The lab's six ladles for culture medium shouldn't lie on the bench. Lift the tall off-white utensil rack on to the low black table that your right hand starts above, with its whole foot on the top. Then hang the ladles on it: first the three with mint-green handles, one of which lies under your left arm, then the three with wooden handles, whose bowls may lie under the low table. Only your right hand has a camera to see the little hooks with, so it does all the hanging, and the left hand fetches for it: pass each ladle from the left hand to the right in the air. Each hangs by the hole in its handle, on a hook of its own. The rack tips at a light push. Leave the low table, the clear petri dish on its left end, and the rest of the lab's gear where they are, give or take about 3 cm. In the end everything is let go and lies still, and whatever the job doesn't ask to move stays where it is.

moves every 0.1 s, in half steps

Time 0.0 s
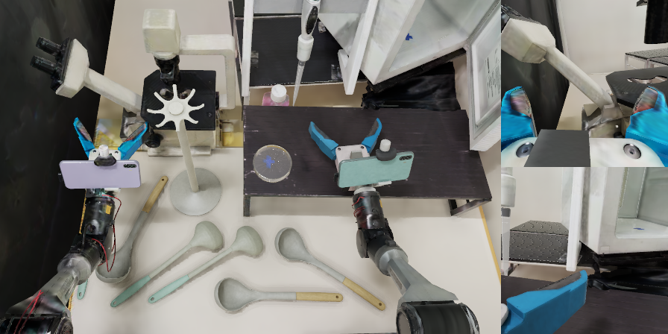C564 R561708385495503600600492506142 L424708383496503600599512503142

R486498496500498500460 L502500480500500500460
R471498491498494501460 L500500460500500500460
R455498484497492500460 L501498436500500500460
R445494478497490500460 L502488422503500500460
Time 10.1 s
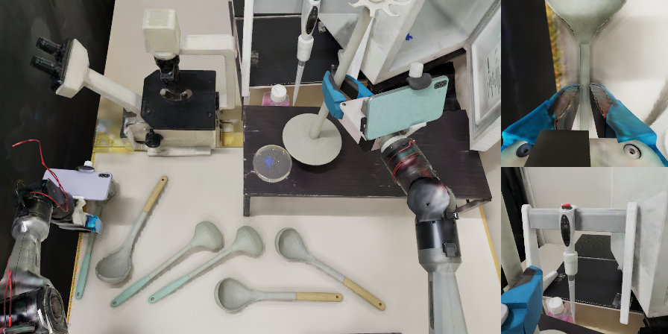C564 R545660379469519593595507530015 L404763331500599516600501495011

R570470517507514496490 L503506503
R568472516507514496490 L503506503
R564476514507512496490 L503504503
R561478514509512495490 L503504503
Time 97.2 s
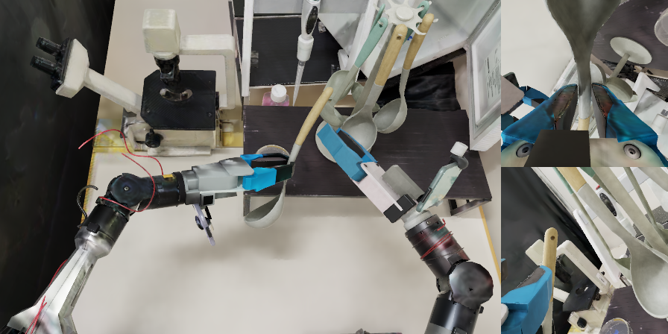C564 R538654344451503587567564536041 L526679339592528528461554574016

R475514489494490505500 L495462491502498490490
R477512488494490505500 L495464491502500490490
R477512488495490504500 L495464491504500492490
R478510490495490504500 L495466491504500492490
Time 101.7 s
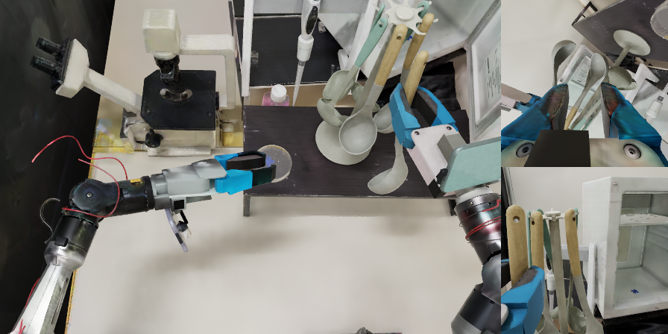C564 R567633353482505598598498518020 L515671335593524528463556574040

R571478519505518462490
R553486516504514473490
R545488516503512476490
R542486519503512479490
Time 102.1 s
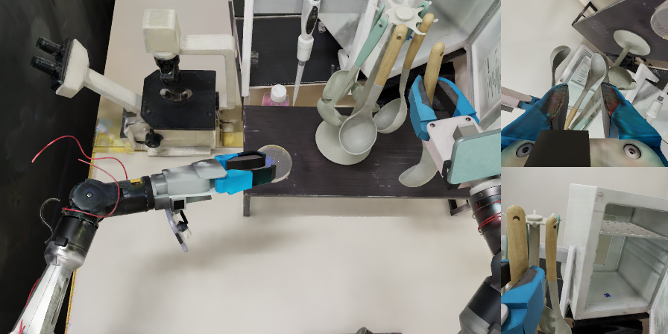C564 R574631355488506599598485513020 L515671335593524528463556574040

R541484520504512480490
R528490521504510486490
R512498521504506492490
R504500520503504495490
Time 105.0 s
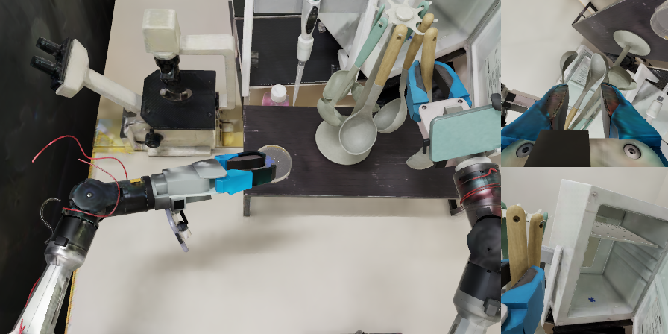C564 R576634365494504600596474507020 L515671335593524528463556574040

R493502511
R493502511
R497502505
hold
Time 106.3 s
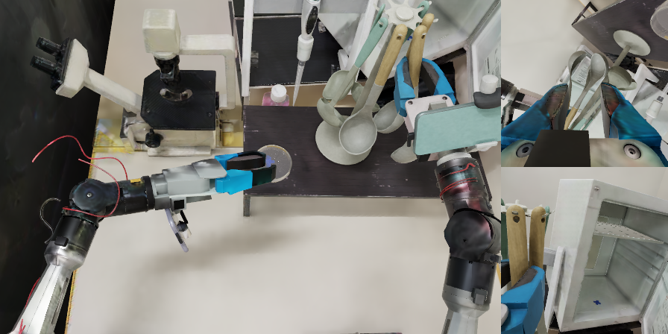C564 R573638370496500600598479504020 L515671335593524528463556574040

R492500515519502510490
R492500509514500507490
R494498502507498505490
R493500498501498502514
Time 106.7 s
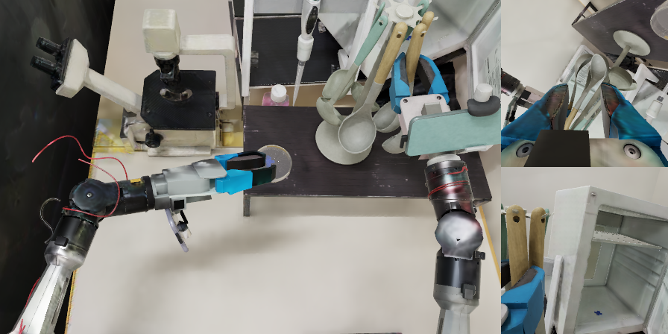C564 R572637372497493600598483502021 L515671335593524528463556574040

R493500495500498500511
R495502475500498500508
R489506457
R490508432
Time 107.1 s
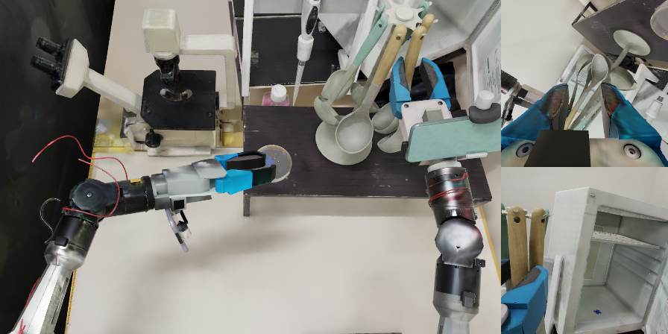C564 R573637368498492600598482501030 L515671335593524528463556574040

R491510421
R491510440
R494510450
R499512456497496503500
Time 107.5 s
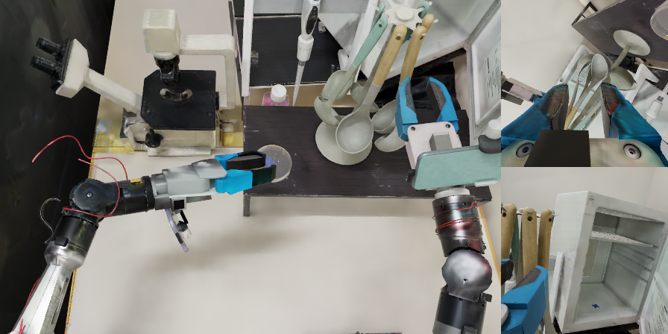C564 R574637358498491600598483500030 L515671335593524528463556574040

R499512456496494501500
R494508468497494500500
R490506472499494498500
R491508477
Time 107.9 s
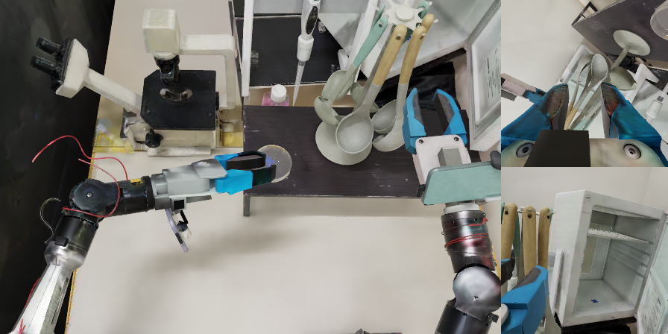C564 R576638353498492600599483500030 L515671335593524528463556574040

R491508477497494500500
R489506478497494500500
R489506478497494500500
R488504479499494498500
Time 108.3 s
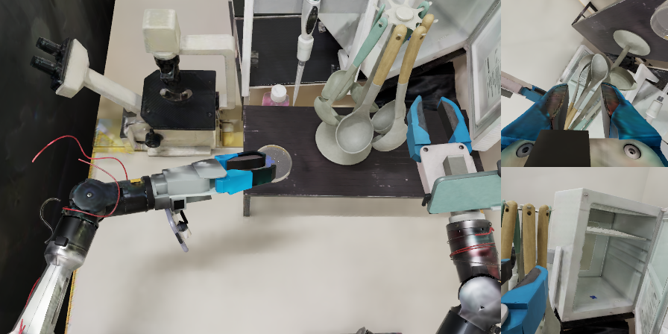C564 R577638350498493600599484500030 L515671335593524528463556574040

R488504479499494498500
R486504483499494498500
R484504490499494498500
R483504496
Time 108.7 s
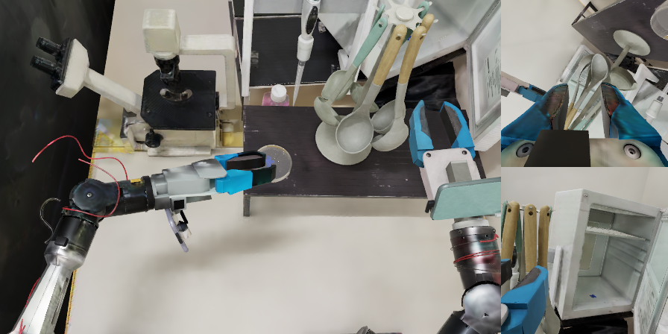C564 R578638348498493600599483501030 L515671335593524528463556574040

R485504497
R486504496
R486504496
R487504498
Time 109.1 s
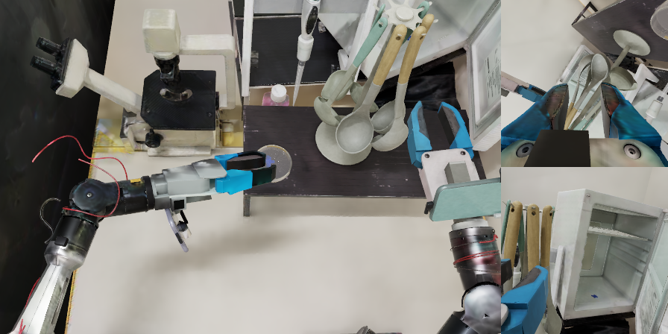C564 R577638348497493600599483502030 L515671335593524528463556574040

R492502499
hold
hold
hold
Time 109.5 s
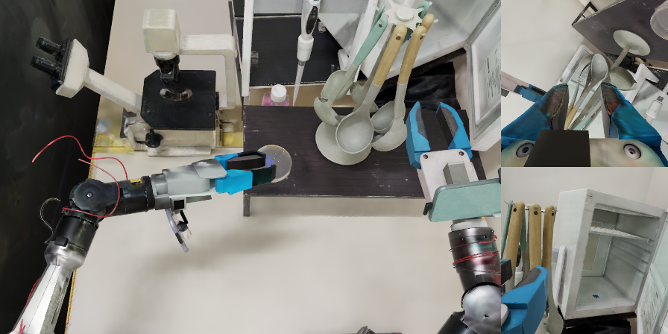C564 R576638347496493600598483503030 L515671335593524528463556574040

hold
hold
hold
hold
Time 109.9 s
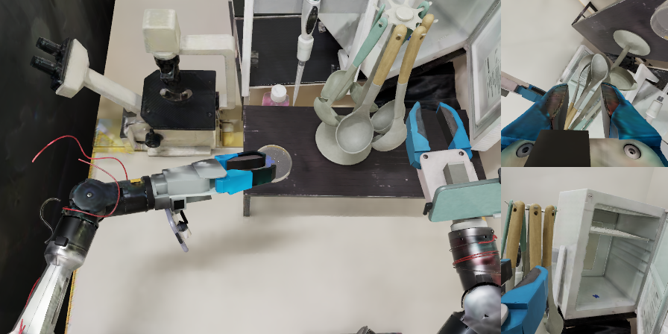C564 R576638347496493600598483503030 L515671335593524528463556574040

hold
hold
hold
hold
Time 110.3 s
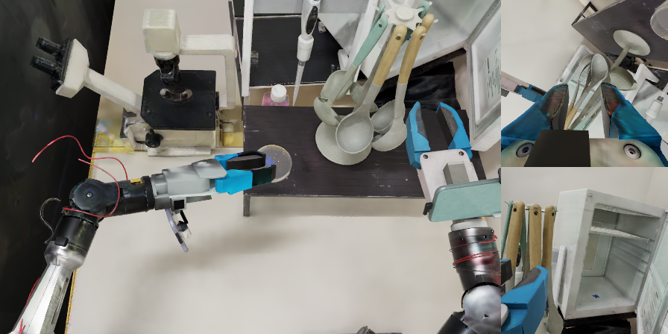C564 R576638347496493600598483503030 L515671335593524528463556574040

done
